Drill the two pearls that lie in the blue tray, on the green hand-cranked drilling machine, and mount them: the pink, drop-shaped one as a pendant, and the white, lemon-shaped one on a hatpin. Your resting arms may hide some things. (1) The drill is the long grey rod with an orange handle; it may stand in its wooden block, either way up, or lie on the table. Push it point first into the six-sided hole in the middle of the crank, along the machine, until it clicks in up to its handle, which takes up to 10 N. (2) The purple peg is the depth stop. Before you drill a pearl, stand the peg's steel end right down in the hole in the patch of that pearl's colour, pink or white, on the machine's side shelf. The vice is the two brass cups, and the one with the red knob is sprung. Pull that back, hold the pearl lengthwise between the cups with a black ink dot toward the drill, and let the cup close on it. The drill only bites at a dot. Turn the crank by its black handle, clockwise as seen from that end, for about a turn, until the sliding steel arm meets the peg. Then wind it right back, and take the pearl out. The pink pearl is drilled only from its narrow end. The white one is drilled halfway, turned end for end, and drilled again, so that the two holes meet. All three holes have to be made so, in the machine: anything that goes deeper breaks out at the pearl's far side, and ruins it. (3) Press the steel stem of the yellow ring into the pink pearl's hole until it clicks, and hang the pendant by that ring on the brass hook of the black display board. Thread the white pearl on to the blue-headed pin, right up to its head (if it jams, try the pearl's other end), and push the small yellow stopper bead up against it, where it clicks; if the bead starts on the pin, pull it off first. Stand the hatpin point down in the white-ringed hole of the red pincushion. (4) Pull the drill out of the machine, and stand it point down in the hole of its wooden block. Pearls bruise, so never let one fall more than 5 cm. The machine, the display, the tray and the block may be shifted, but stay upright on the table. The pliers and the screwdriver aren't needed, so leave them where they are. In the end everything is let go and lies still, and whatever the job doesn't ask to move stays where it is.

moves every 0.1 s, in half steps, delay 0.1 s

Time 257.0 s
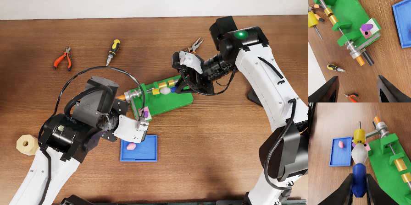C569 R516665324430570485502524597015 L479663305526586544469551419043

R588530512507490462490 L533512502493514527500
R581528510506490463490 L534516506493512524500
R585528512506490460490 L534518514494512525500
R589528510504490459490 L537516523494512525500
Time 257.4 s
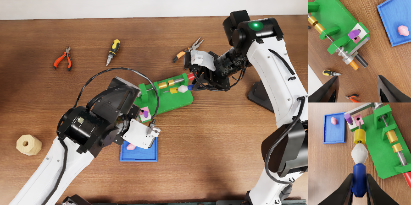C569 R528666326444582487505519598015 L483667302517592536456539419043

R583528507503492463490 L534514526494512523500
R588528509502492462490 L534518528493512524500
R592526507499490459490 L537520528491516525500
R585524506499490462490 L538518527493516524500
